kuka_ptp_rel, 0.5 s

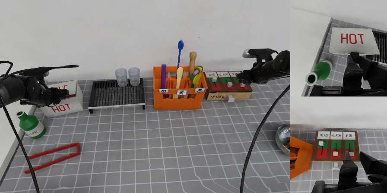R joints -8 119 -84 12 24 -17, 522 -358 100, 57 0 -82, 0 -100 0, 34. L joints 8 103 -61 13 23 -19, 425 383 115, 52 14 -85, 25 -97 -1, 22. Camera 11 35 589, 66 2 -75, 0 -100 -3

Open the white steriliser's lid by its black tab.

R: GRIP(33.7)
L: PTP_REL {A1 0.54, A2 3.60, A3 -16.41, A4 -4.21, A5 12.30, A6 5.50}
L: GRIP(17.1)
